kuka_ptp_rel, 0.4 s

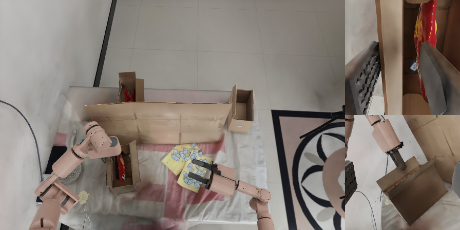R joints -93 89 90 -79 102 75 -77, 412 -42 253, 31 95 11, 84 -22 -49, 82. L joints -127 -74 134 -97 -39 111 -60, 468 353 181, 0 1 -100, 20 -98 -1, 31. Camera 26 38 1398, 49 1 -87, 3 -100 0

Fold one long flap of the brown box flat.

R: GRIP(81.6)
L: PTP_REL {A1 -1.16, A2 -2.53, A3 1.28, A4 2.33, A5 0.49, A6 0.12, A7 -0.59}
L: GRIP(32.3)
